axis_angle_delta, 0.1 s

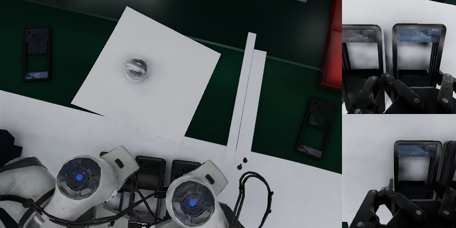R 331 -52 17, 1 0 -100, -13 99 0, 82. L 307 135 11, -4 0 -100, -13 99 1, 78. Camera 346 -15 898, 20 5 -98, 24 -97 0

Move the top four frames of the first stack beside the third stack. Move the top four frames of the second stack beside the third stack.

right position: -0.3 -0.3 2.3; rotation: -0.37 0.89 -0.26 0.7; gripper: 8.2
left position: 0.0 0.0 0.0; rotation: -0.71 0.37 -0.59 0.1; gripper: 8.8
